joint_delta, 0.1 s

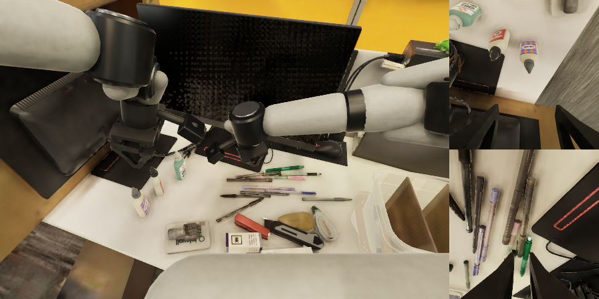R joints -67 18 -84 -101 -25 66 -80, 463 -22 75, 8 -25 -96, 97 24 2, 14. L joints -116 59 -108 -123 18 47 -64, 360 224 219, 1 26 -97, -100 3 0, 55. Torso joints 560. Base. Camera 61 60 538, 69 0 -72, 0 -100 0

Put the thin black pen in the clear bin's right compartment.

R520482502528498513500499 L500500500500500500500501 B500500500
